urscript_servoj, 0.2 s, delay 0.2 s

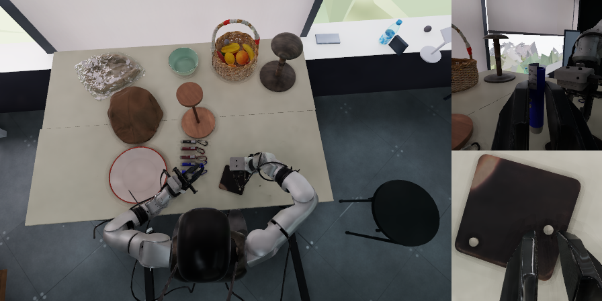R joints -85 -66 97 0 50 14 44, 274 -103 28, -1 50 -86, 100 -1 -2, 17. L joints -26 61 -62 -16 -45 -44 3, 260 39 153, 60 -76 26, -78 -62 -1, 12. Camera 62 -43 989, 30 -1 -95, -1 -100 1
servoj([-1.4900, -1.1514, 1.6939, 0.0005, 0.8652, 0.2422, 0.7678]) # right
rq_move(202) # right
servoj([-0.4528, 1.0625, -1.0792, -0.2793, -0.7903, -0.7666, 0.0464]) # left
rq_move(218) # left

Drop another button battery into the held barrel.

servoj([-1.4646, -1.1085, 1.6966, 0.0286, 0.8614, 0.2410, 0.7384]) # right
rq_move(201) # right
rq_move(255) # left
